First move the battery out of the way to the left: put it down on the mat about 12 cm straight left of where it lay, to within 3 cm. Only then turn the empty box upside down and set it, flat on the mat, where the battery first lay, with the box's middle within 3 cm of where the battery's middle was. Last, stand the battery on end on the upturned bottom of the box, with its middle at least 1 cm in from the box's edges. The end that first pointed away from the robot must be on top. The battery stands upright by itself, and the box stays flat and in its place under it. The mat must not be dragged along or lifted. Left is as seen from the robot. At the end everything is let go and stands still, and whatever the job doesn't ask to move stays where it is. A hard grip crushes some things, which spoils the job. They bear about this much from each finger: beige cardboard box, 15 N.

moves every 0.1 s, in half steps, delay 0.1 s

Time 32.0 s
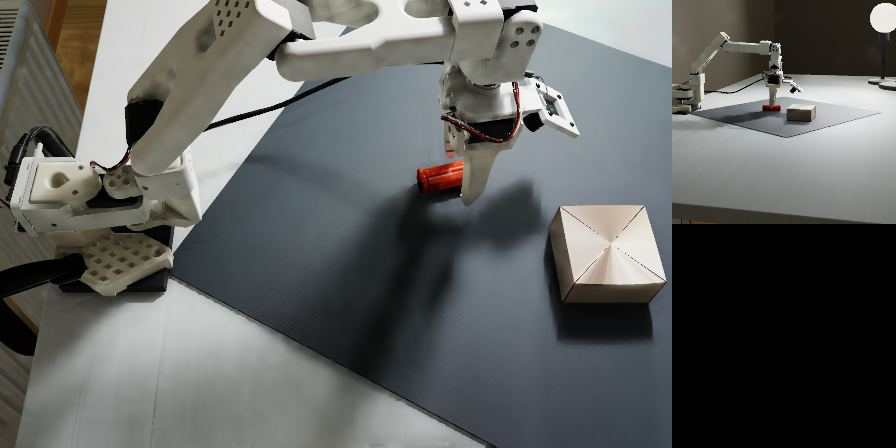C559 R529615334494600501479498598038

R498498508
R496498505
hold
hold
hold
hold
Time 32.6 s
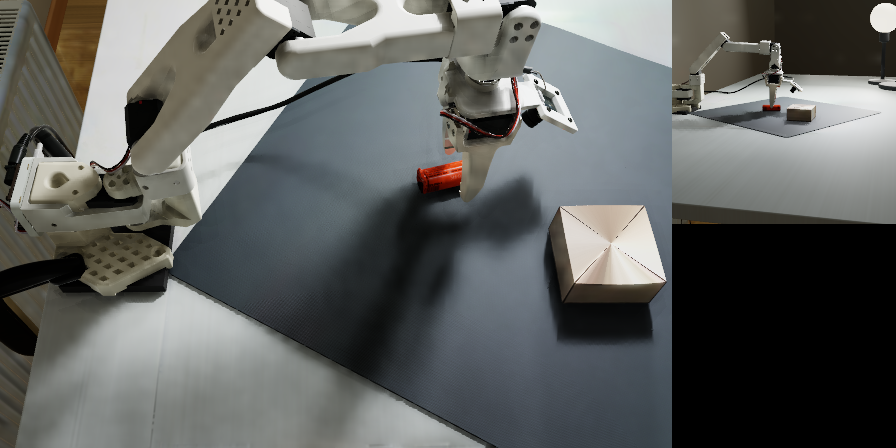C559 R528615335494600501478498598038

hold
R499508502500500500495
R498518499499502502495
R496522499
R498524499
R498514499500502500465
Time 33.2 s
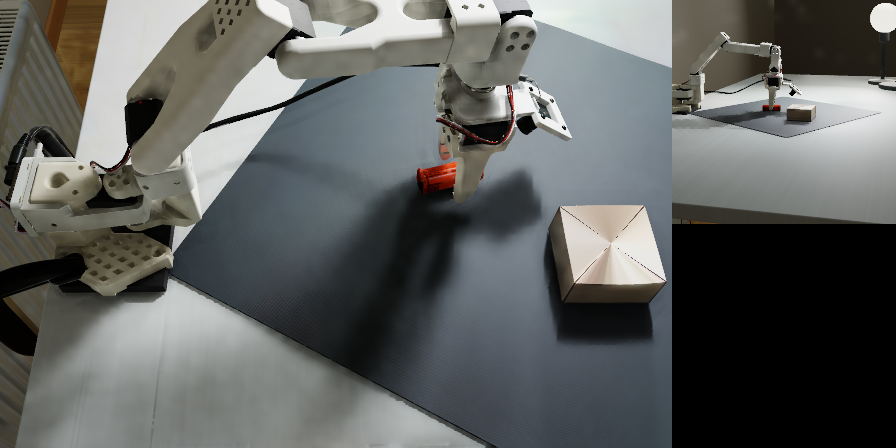C559 R528618335492600500479498598034

R500506500500502500465
R500504500501500498477
R502502501501500498482
R502504501500500500482
R502504501501500498482
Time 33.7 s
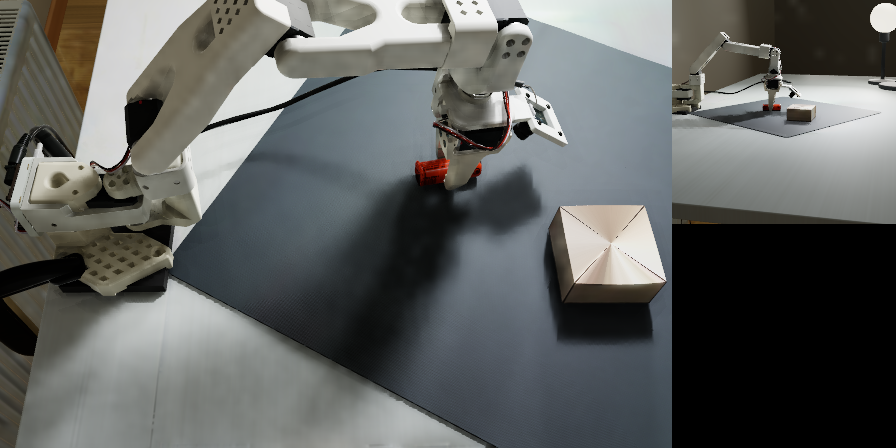C559 R527619335492600500480498598018

R504488501503500488490
R510470503504500476490
R508462502505500472490
R510458503506500471490
R502478501502500484490
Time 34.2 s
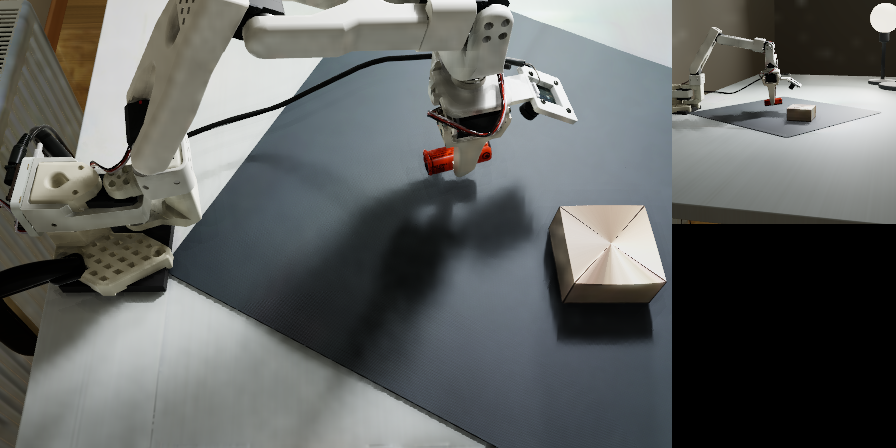C559 R529613335510599504479498598018

R500494500
hold
R502496501
R502496501
R502496501
R502496501
hold
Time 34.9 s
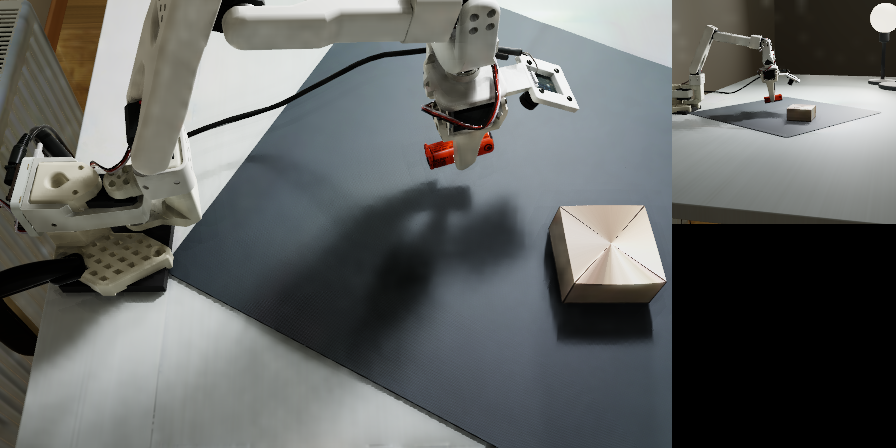C559 R529612335512599504479498598018

hold
hold
R509494496503502488490
R517488492504504476490
R531480477508510455490
R542474466510516439490
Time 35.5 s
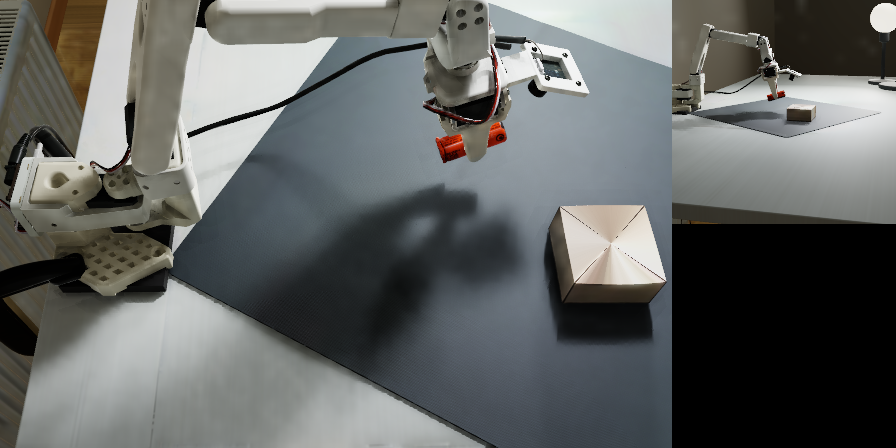C559 R533609335532594508480498598018

R546468452509520430490
R544468452507520427490
R548476447504520424490
R550484445502518426490
R548498445499518429490
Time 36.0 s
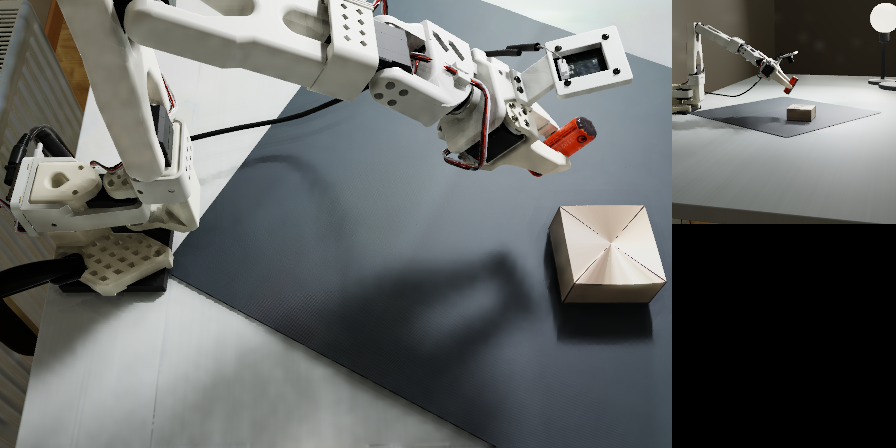C559 R548598324588547505495498600018

R548510445496518432490
R535520456495514451490
R526518464493510463490
R516512478496506478490
R506520485495504495490
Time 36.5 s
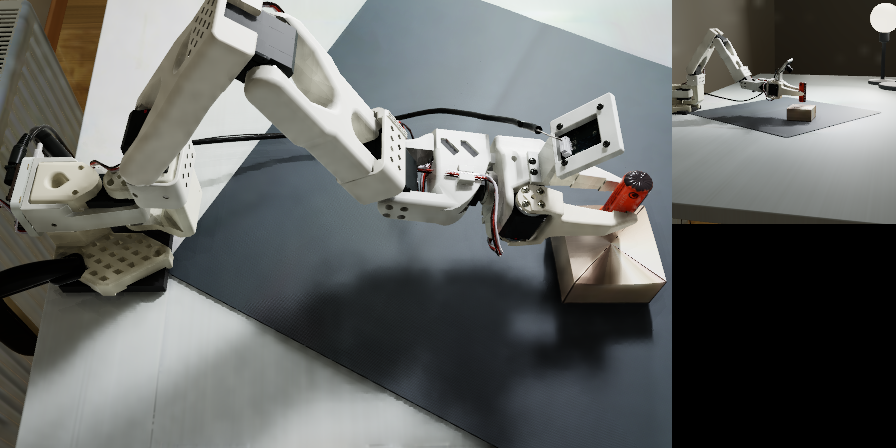C559 R556603316599509496504498600018

R501512490
R501506490
R501504490
R501502490
R501502490
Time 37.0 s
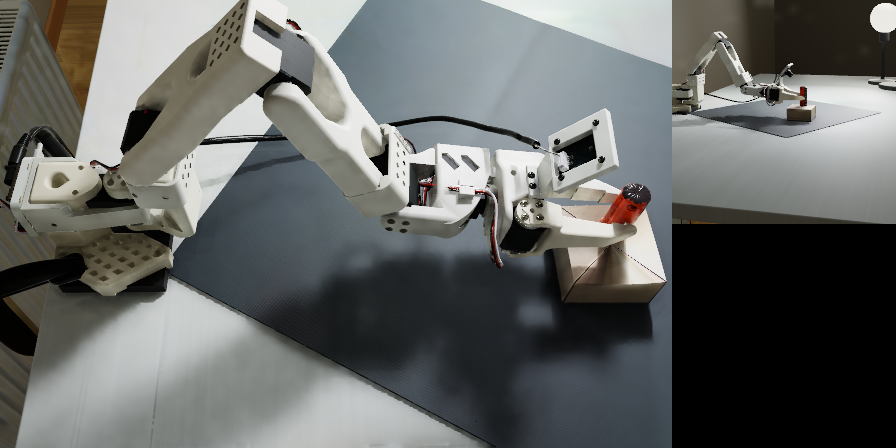C559 R556605316600508496504498600018

R501502490
R501502490
R498502493
R499502496
hold
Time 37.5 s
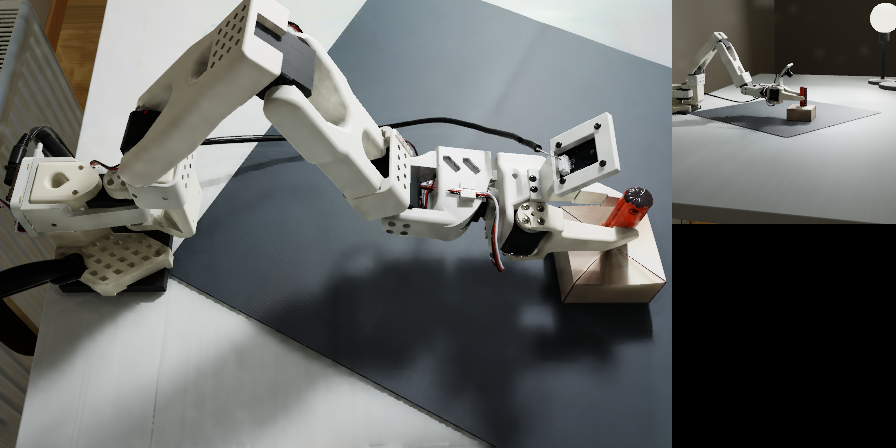C559 R556605315600508495505498600018

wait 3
R500504500
R500504500
R500504500
R498504499499500502514
R498504499500500500510
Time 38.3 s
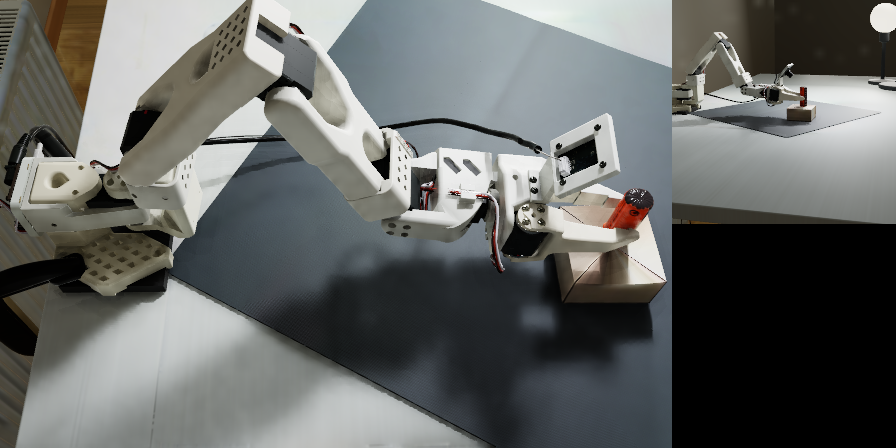C559 R557605315600507495505499600019

R500504500500500500508
hold
hold
hold
R499498504500498500511
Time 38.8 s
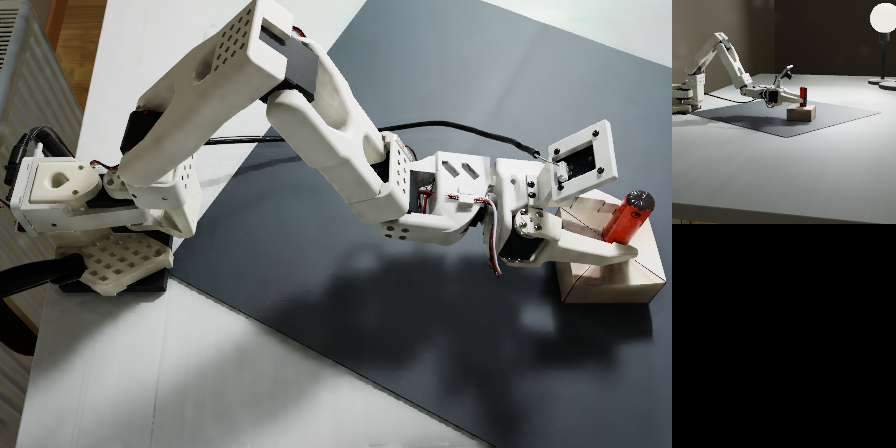C559 R556606315599508494506499600027

R496498507500498500511
R481496509500498500509
R465494513
R446490514499496502500
R433486511
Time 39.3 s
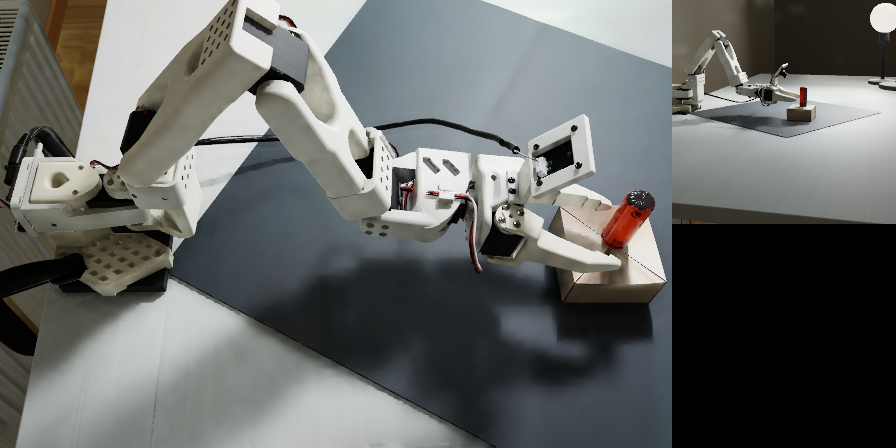C559 R550604315600507494506499600038

R445490510
R462494508
R481496507
R494500507
R498500506
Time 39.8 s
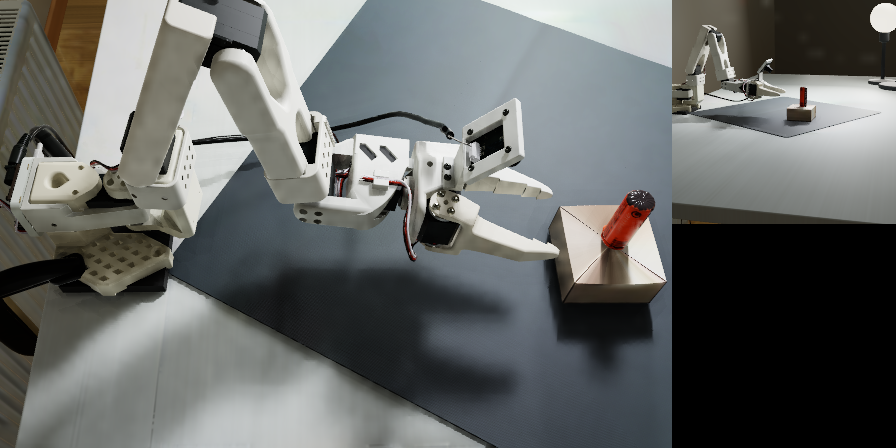C559 R542602316599508494506499600038

R498500506
R498500506
R498500506
R498500506
R499500504
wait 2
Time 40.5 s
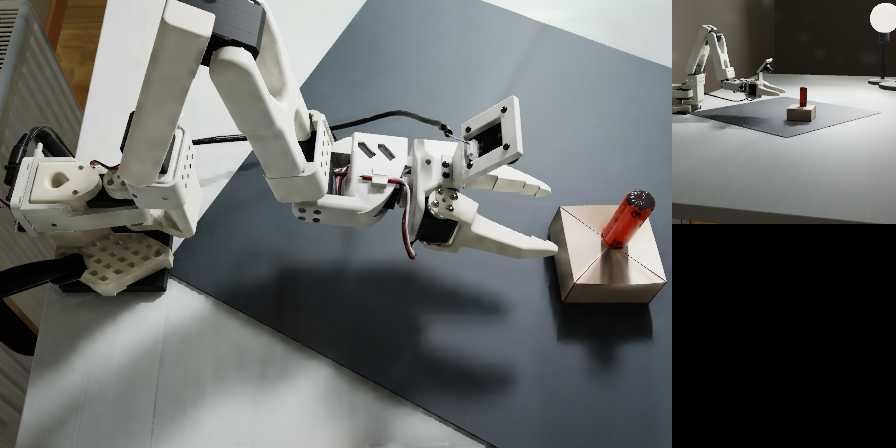C559 R542602316600508495505499600038

hold
hold
hold
hold
hold
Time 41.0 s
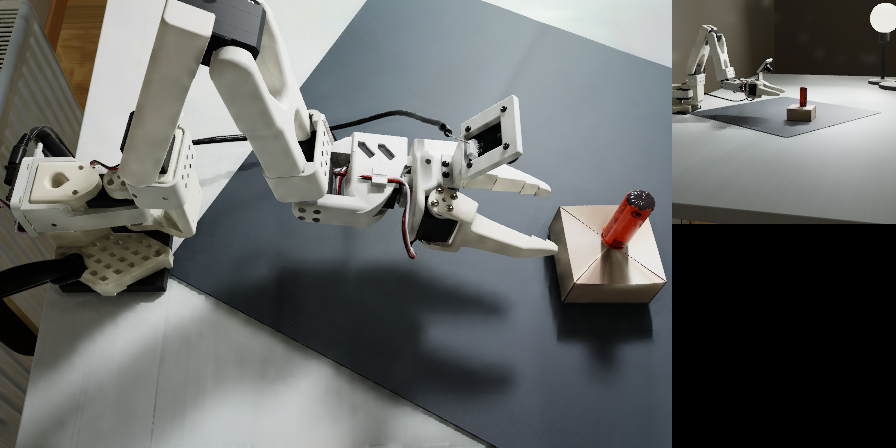C559 R542602316600508495505499600038

hold
hold
hold
hold
hold
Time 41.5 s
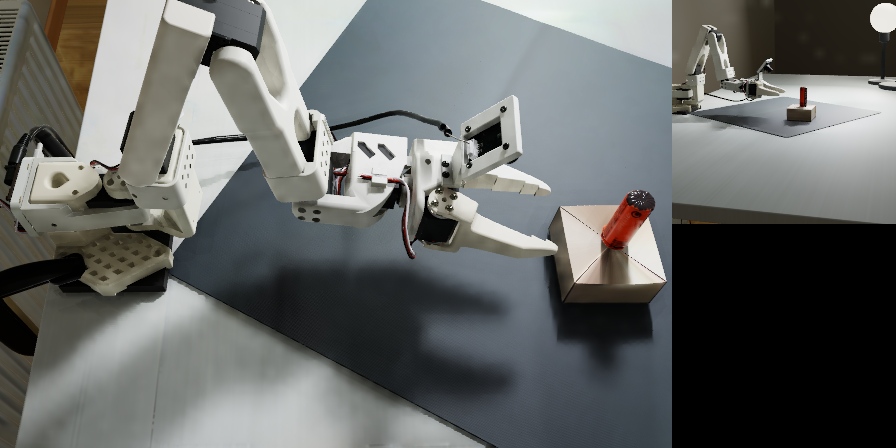C559 R542602316600508495505499600038

hold
hold
hold
hold
hold
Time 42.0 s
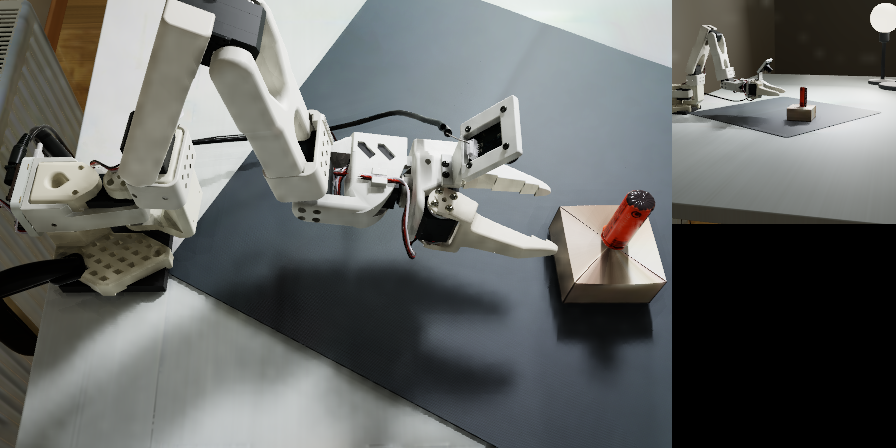C559 R542602316600508495505499600038

done
